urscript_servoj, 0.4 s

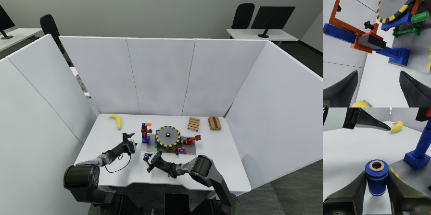R joints 61 127 -52 0 -49 -1, 255 142 70, 46 82 -34, 87 -49 1, 32. L joints 6 86 -23 49 -40 38, 345 233 145, 80 -40 -45, -56 -22 -80, 69. Camera -95 19 944, 68 4 -73, 5 -100 0
servoj([1.0661, 2.2233, -0.9125, -0.0021, -0.8561, -0.0197]) # right
rq_move(174) # right
servoj([0.1111, 1.4934, -0.4073, 0.8527, -0.6977, 0.6657]) # left
rq_move(78) # left

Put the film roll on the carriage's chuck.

servoj([0.9157, 2.0576, -0.9237, -0.1047, -0.8970, -0.2326]) # right
rq_move(205) # right
rq_move(76) # left
